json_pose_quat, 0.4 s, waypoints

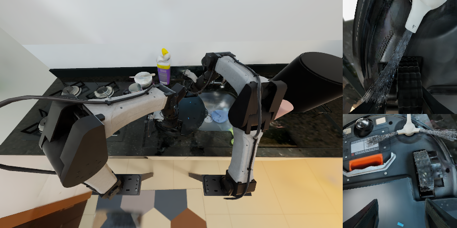R 460 -87 134, 0 59 -81, 93 -29 -21, 53. L 280 -4 84, -3 -19 -98, 98 -18 0, 34. Camera 64 8 581, 49 0 -87, 1 -100 1
{"right": {"position": [0.460, -0.087, 0.134], "rotation": [0.257, -0.785, -0.536, -0.177], "gripper": 0.053}, "left": {"position": [0.280, -0.004, 0.084], "rotation": [0.061, 0.766, 0.636, -0.073], "gripper": 0.034}}

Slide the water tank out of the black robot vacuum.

{"right": {"position": [0.406, -0.120, 0.167], "rotation": [0.357, -0.831, -0.385, -0.184], "gripper": 0.054}, "left": {"position": [0.281, -0.007, 0.084], "gripper": 0.000}}
